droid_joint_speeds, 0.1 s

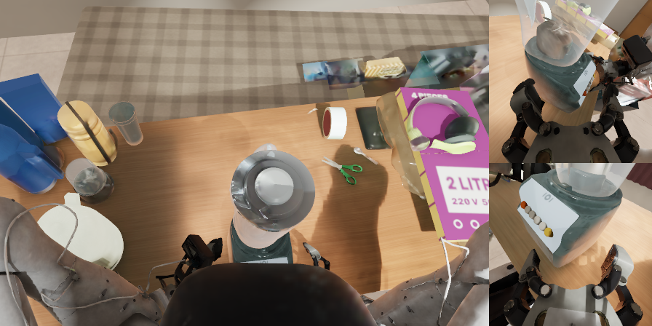R joints -144 59 80 -137 4 35 -68, 291 -126 41, 61 74 -27, 79 -59 17, 120. L joints 153 66 -114 -140 -29 20 65, 285 -10 100, 54 -82 -21, -75 -58 33, 116. Camera 144 10 869, 45 -4 -89, -1 -100 4

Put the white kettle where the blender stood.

[0.71, 0.20, -0.75, 0.06, -0.25, -0.87, -0.16, 0.00, -0.98, 0.01, 0.56, -0.04, 0.50, -0.60, -0.54, 0.10]
